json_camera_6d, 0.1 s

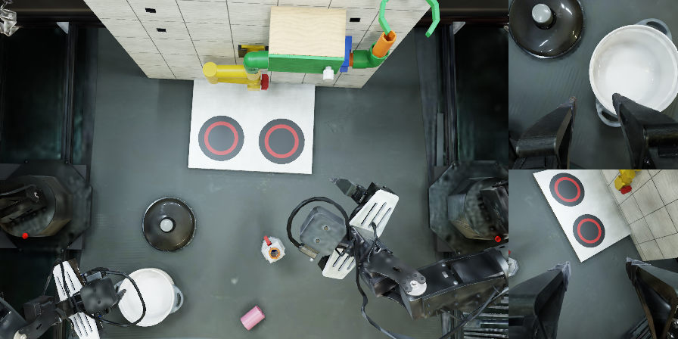R 115 46 679, -38 -49 79, 48 -83 -29, 55. L -277 226 846, 46 -12 88, 42 91 -9, 37. Camera 949, -1 -9 -100
{"right": {"position": [0.115, 0.046, 0.679], "rotation": [-0.792, -0.268, -0.548, 0.479, -0.829, -0.288], "gripper": 0.055}, "left": {"position": [-0.277, 0.226, 0.846], "rotation": [0.787, -0.406, -0.464, 0.416, 0.905, -0.087], "gripper": 0.037}}

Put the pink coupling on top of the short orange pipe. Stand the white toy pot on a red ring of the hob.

{"right": {"position": [0.099, 0.077, 0.683], "rotation": [-0.849, -0.189, -0.494, 0.355, -0.896, -0.267], "gripper": 0.056}, "left": {"position": [-0.277, 0.225, 0.847], "rotation": [0.789, -0.402, -0.465, 0.418, 0.905, -0.074], "gripper": 0.036}}
